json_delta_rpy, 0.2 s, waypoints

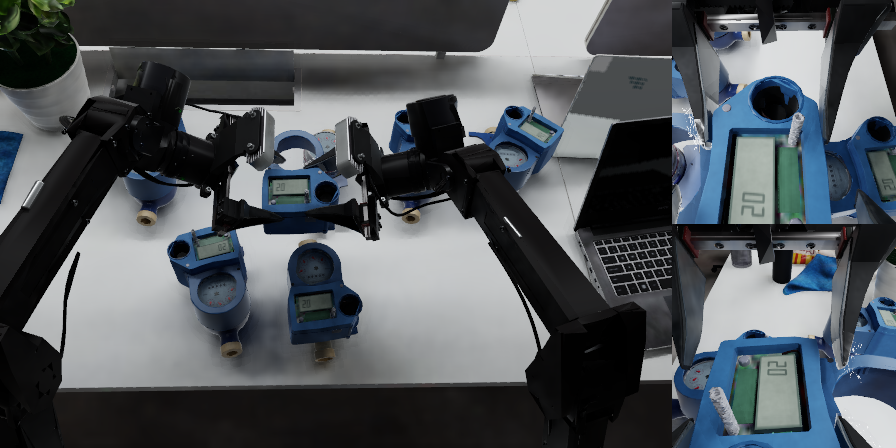R 417 16 232, -6 95 -31, 100 7 3, 69. L 410 67 243, 8 -82 -56, -100 -6 -5, 87. Camera -1 0 871, 50 -2 -87, 3 -100 4

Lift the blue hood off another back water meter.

{"right": {"position": {"x": 0.0, "y": -0.1, "z": 0.0}, "grip": 0.55}, "left": {"position": {"x": -2.6, "y": 22.8, "z": 22.6}, "rotation": {"roll": 0.0, "pitch": -0.3, "yaw": 0.1}, "grip": 1.00}}
